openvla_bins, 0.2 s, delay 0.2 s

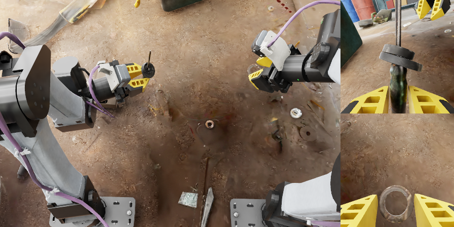R 213 -108 650, -54 -12 83, 50 -84 20, 37. L -69 -98 687, 93 -33 18, 36 92 -15, 17. Camera 683, -6 -36 -93

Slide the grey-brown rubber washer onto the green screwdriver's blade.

97 129 98 134 122 130 89 128 128 128 128 128 128 0
